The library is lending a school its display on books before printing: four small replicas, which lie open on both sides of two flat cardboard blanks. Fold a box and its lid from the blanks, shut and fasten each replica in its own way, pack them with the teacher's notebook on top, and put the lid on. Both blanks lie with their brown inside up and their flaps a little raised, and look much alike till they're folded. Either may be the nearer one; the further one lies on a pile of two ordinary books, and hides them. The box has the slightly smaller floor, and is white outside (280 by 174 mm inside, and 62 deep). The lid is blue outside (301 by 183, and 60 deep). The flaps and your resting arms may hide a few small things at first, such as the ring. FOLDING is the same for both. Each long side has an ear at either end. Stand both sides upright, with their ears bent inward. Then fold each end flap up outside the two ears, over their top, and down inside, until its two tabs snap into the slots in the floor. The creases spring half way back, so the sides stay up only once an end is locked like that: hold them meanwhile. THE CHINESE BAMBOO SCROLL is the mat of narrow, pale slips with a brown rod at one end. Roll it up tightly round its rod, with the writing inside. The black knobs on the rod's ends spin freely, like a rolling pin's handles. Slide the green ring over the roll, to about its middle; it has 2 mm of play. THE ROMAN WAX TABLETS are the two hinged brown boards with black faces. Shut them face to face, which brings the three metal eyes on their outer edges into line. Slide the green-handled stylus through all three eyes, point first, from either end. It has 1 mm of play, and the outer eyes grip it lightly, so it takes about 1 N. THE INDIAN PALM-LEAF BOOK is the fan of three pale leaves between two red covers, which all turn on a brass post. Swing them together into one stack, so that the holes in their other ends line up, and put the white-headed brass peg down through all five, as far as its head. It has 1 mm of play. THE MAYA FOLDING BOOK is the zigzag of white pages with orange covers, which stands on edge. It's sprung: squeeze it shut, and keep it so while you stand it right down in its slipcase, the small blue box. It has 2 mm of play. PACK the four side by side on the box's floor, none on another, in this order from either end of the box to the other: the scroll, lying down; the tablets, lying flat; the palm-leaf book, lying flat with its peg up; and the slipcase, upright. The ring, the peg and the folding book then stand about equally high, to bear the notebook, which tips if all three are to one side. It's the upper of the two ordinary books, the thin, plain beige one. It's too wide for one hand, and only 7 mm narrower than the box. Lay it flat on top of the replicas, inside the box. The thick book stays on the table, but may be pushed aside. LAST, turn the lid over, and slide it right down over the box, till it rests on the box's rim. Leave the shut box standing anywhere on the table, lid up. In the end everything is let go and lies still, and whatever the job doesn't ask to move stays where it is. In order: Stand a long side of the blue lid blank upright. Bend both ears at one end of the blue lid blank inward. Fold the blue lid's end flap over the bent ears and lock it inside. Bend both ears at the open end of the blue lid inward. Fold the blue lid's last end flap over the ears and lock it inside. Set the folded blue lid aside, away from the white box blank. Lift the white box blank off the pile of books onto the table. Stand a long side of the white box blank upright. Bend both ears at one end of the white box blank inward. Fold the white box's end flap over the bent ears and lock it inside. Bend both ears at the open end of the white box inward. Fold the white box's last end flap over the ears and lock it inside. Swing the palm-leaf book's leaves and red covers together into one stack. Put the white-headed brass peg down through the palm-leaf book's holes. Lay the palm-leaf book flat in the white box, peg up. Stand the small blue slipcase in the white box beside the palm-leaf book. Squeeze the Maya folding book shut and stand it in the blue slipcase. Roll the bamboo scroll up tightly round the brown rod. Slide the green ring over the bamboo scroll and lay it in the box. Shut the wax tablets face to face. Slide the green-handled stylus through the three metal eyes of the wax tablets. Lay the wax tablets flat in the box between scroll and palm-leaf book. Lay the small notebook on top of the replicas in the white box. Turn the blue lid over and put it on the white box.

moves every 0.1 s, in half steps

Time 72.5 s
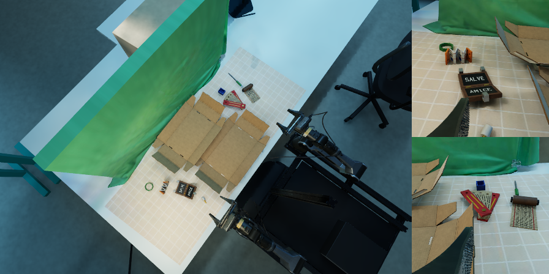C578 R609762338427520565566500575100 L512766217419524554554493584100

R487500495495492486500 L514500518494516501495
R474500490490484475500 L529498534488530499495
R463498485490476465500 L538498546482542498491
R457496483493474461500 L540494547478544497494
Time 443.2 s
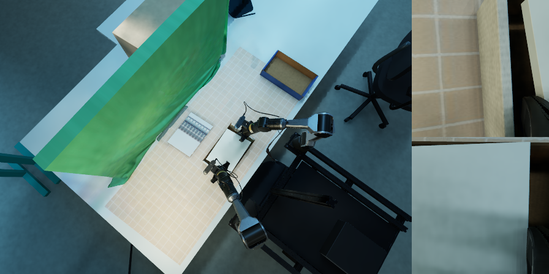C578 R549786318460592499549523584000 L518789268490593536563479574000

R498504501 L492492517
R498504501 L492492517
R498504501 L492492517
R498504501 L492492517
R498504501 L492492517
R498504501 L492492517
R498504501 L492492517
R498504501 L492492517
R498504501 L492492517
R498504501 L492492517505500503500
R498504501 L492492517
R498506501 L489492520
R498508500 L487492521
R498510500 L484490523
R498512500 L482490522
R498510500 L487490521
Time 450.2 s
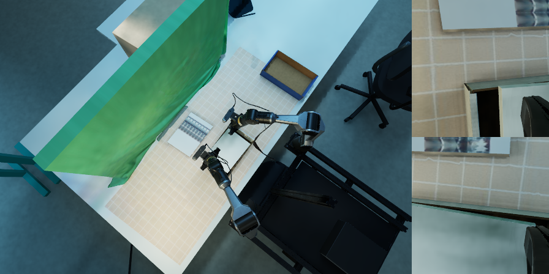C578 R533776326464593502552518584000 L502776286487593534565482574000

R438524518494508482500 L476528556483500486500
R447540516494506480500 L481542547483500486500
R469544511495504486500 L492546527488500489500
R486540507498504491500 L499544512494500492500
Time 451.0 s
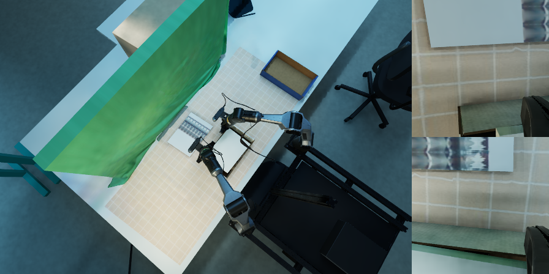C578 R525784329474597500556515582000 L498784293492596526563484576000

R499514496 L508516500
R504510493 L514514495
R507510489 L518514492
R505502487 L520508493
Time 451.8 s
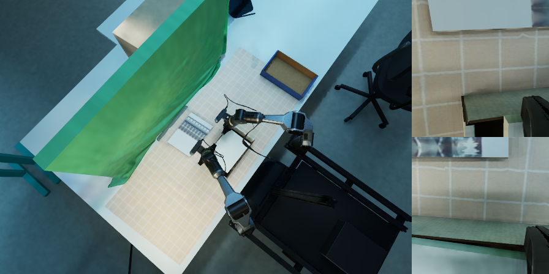C578 R529787328476597500557514581000 L501786289493597525563485576000

R506494483 L524500495
R506496483 L524500495
R501496486 L521500497
R496496489 L516500500
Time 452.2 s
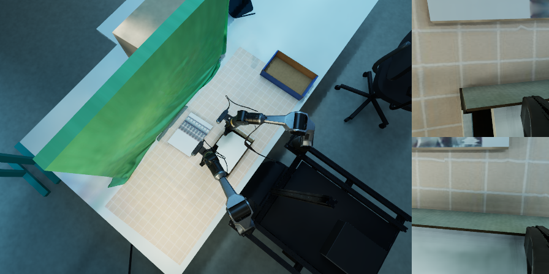C578 R531787326476597500557514581000 L503786288493597525563485576000

R498466491503500513500 L513472497507500504500
R504436491506498520500 L514442491514502510500
R530438487508498525500 L524446467520502513500
R554456482508496527500 L531464446523504516500
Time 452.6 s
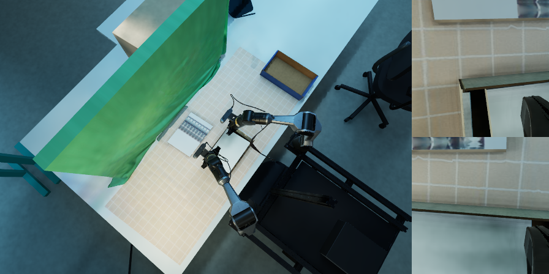C578 R535779325467594503555516582000 L505778285489594532564482575000

R545482484506498520500 L525486455516504512500
R543492484506498518500 L525494455516504512500
R541490485506496520500 L525494457514504512500
R543488484506496520500 L525496455516506510500
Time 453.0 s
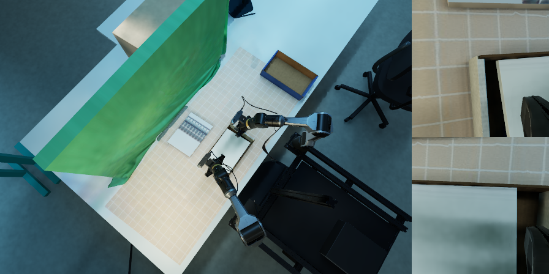C578 R545778324459591506553518583000 L509777276484591539565480574000

R523490489505496515500 L517496471510506509500
R517490490505498514500 L515496479511504507500
R515492489505498512500 L513496480509502506500
R517492488504498511500 L513498479509502506500
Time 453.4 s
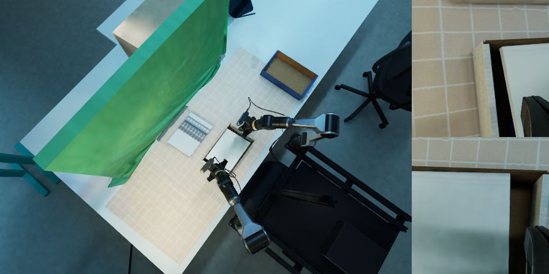C578 R550777323454589508551519584000 L511776271481588543566479572000

R515492489502498511500 L513500480507504506500
R511492490502498511500 L512500484507504504500
R508492492502498509500 L510500486507504504500
R508492492502498509500 L510498486505502505500
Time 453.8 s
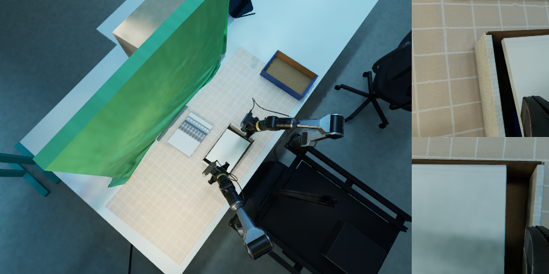C578 R554777322452587508550520584000 L513776268480587546568479570000

R508494492502498509500 L510498486505502503500
R504494491500498508500 L507500489505500503500
R499494494501498506500 L505502495
R495494495
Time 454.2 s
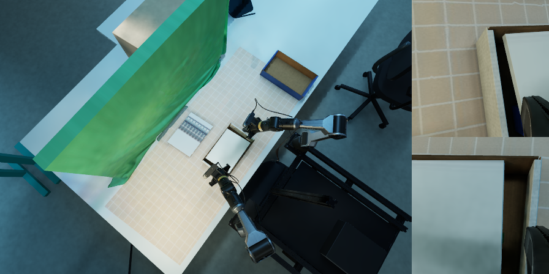C578 R556776322450586509550520584000 L514776266479586547568478570000

R493494494
R491496494
R491496494
R493496494
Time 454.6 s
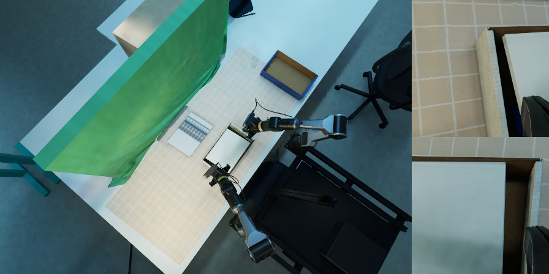C578 R555776322449585509549521585000 L514776266478585548568478570000

R497498495
hold
hold
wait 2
R524498518500508500500 L486494490496502491500
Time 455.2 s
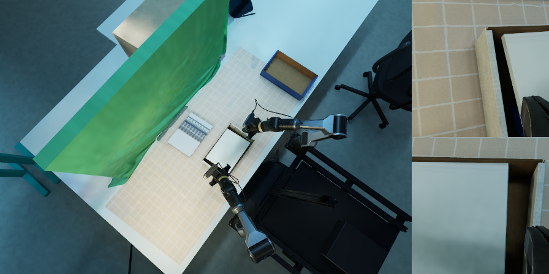C578 R555776321448585509548521585000 L514776266479585548568478569000

R547498536500516500500 L470490480490502483500
R566496551500522500500 L459486474487502476500
R551498545500520500500 L473492483489502479500
R553498546500520500500 L477496484493506478500
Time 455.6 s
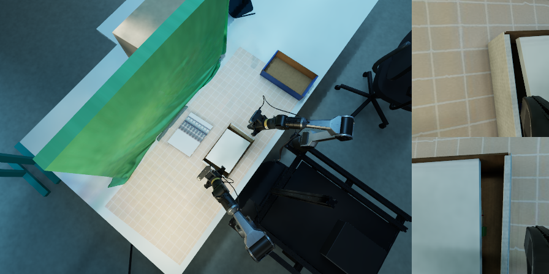C578 R562775326448585513554521581000 L508773263485588544566476571000

R560498549499524498500 L473496483498508475500
R570498558499528496500 L468492480499508469500
R555500544499522494500 L478494489502506476500
R558502543499522494500 L482494490506508477500
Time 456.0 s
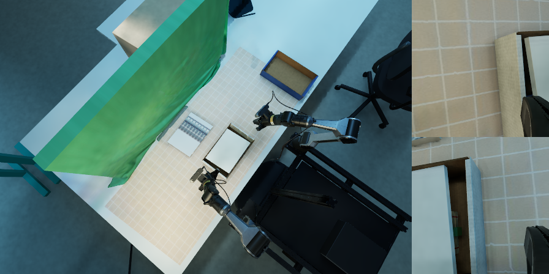C578 R572774334450585519565521573000 L503772259498590544565467569000

R566502549498526491500 L480492489510510476500
R577502556498532491500 L474490488513510472500
R560504541498524493500 L483492494511508478500
R560504541498526493514 L485492494515510479500
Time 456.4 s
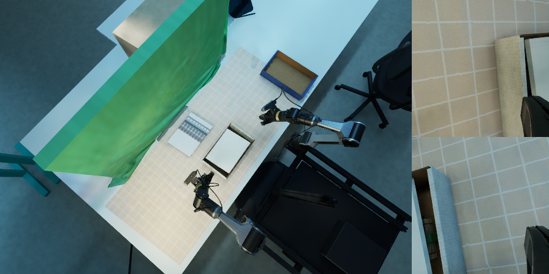C578 R581773341455585525575521563002 L499771257509587549563457565000

R567502547498530491505 L483490494518510478500
R572500550498532491500 L480488491522510477500
R578502552496536491500 L486490497517508481500
R580502554496538491507 L496492501511506488500
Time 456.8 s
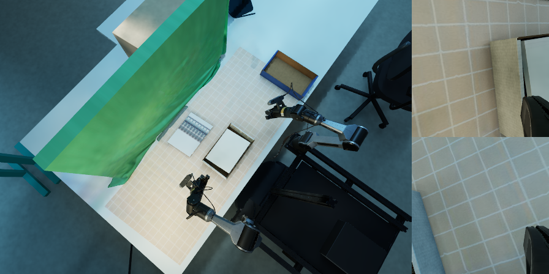C578 R591772349462587532585519550002 L496770255518581555560447559000

R573502548496534491507 L501494504506504493500
R573502548496536491509 L503494505505504495500
R577500549494538490507 L502496507503504495500
R567498545494534492500 L502496507503502495500
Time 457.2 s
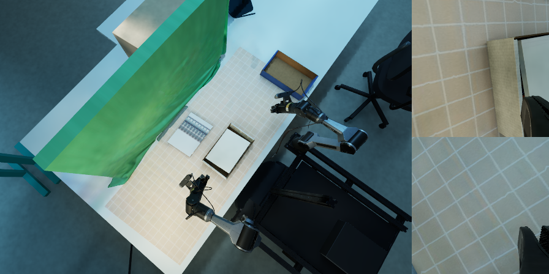C578 R601773356470588536592517534011 L496770255519581556560446558000

R569494547494534492507 L501496504
R570492552494536492506
R563496548494532492500
R566500549492534492506
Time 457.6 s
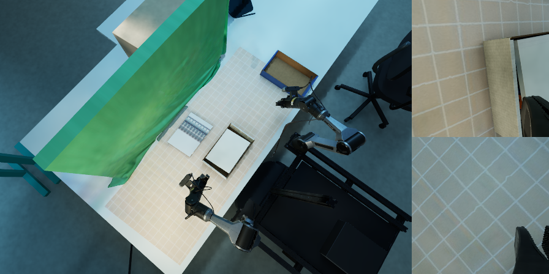C578 R612772364480590539598515514018 L496769256521580557560444557000

R572500550490536491506
R567500547490534491500
R569500547490534491507
R572500550488534491507
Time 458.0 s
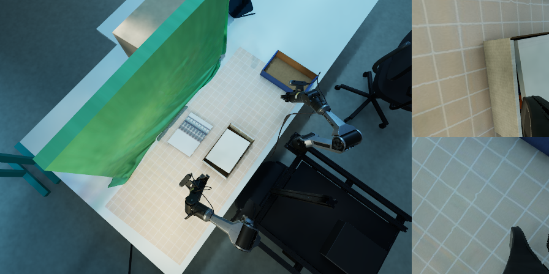C578 R620771371489592538599513498025 L496769256521580557560444557000

R573500548487534493500
R575500549487534493506
R579504550487534493506
R581504548485534492500
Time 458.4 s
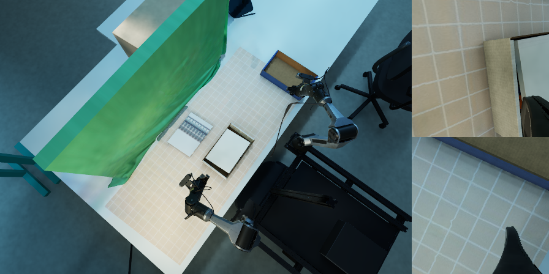C578 R633771380499594534597509478034 L496769256521580557560444557000

R583510547485532494507
R584512545483532494507
R586516543483532494500
R563512529487524495500
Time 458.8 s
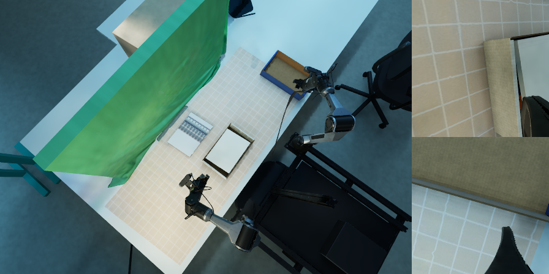C578 R644772388506596527593505462040 L496769256521580557560444557000

R563516528487524495500
R571520529484524496500
R580524534484526496500
R566520524486522497500
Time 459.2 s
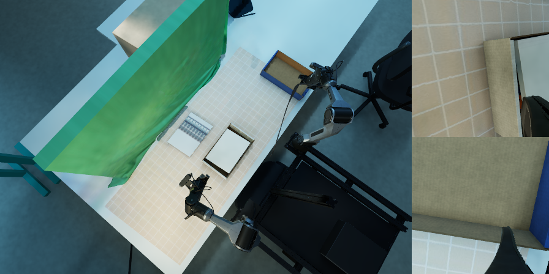C578 R654775393509597521588502452040 L496769256521580557560444557000

R557520518490518498500
R550520514492516498500
R548520514492516498500
R542516512492514498500
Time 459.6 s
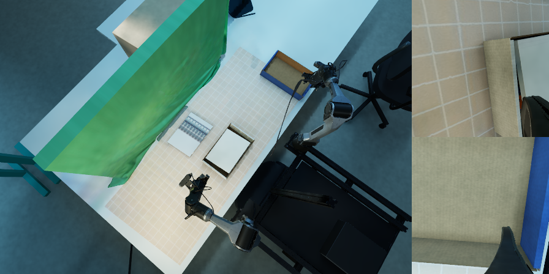C578 R660778396511598518584501446040 L496769256521580557560444557000

R538514511494512499500
R534512506494510499500
R530512503494508499500
R528510505494508499500
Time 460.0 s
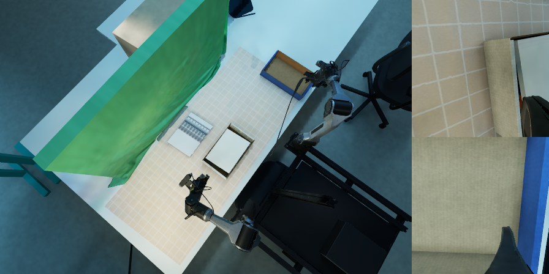C578 R664779398511598517582500443040 L496769256521580557560444557000

R528510505494508499500
R528510505494508499500
R522508501494506499500
R517506498496506499500
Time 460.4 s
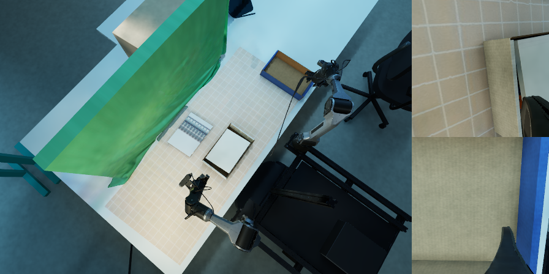C578 R666780399512598516581500441040 L496769256521580557560444557000

R513506497496504499500
R513504497496504499500
R511504496496504499500
R511504496496504499500
R509504496
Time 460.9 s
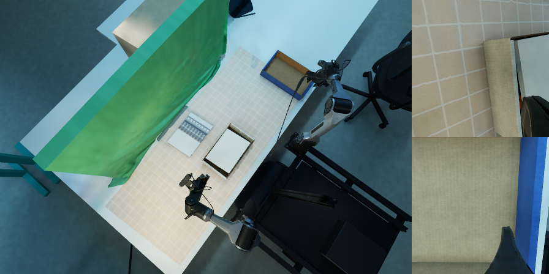C578 R667780399512598515580500440040 L496769256521580557560444557000

R507502498
R504502499
hold
hold
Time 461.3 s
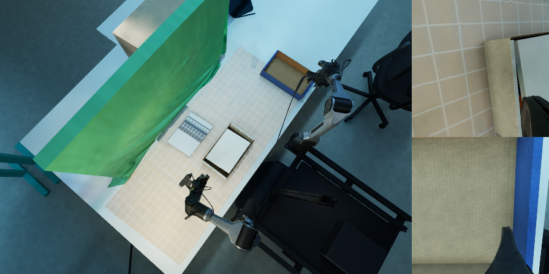C578 R668781399512598514580499440040 L496769256521580557560444557000

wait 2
R510518502
R519538505
R521554507
R517566506
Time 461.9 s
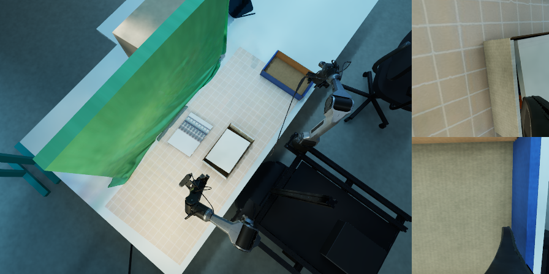C578 R670786399512598514578499438040 L496769256521580557560444557000

R508570502
R502570500
R500548500
R500526500
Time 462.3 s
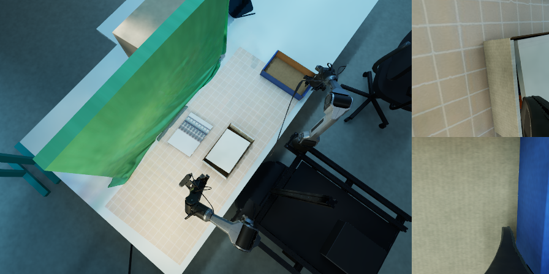C578 R671795399512598513579499439040 L496769256521580557560444557000

R498510500500498498460
R498504500500498500460
R499504498500498500475
R496506499500498500493
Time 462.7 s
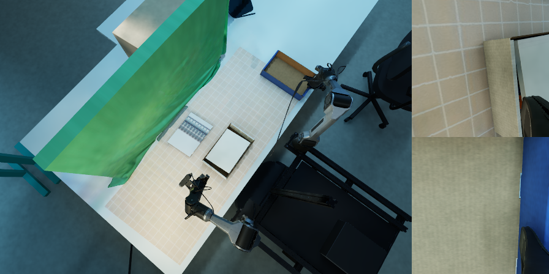C578 R671795400513598514579498439009 L496769256521580557560444557000

R496504499500498500493
R496504499500498500493
R493458502513498497493
R490412506526496496493
R485374505534494494493
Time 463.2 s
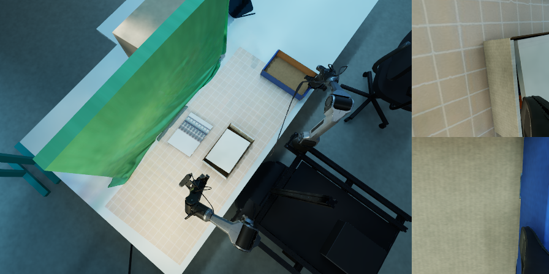C578 R671790399514597519579501439009 L496769256521580557560444557000

R477352509541492491493
R452360493537486492493
R429374477530482495493
R420410464521478499493
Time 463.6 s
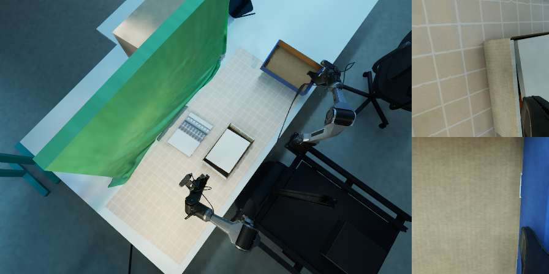C578 R663769398515591538584509447009 L496769256521580557560444557000

R420438456513478499493
R422458455506478499493
R446470469504486501493
R446472469504484501493
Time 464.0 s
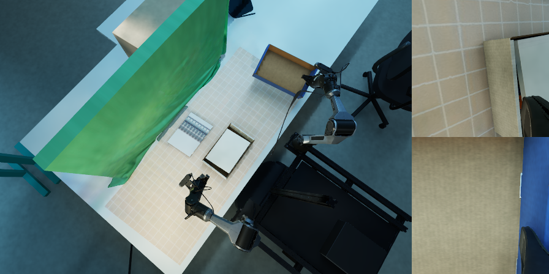C578 R652764391511590542590510457009 L496769256521580557560444557000

R441472463504482501493
R426470456504476501493
R446474467504482501493
R446476467506482501493
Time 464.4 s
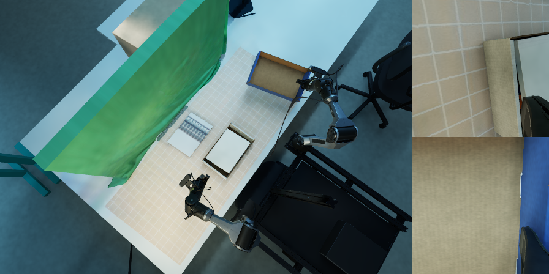C578 R643762386506590544594510468009 L496769256521580557560444557000

R439476463506478501493
R427474454505474503493
R446476467503482503493
R447478465503480503493
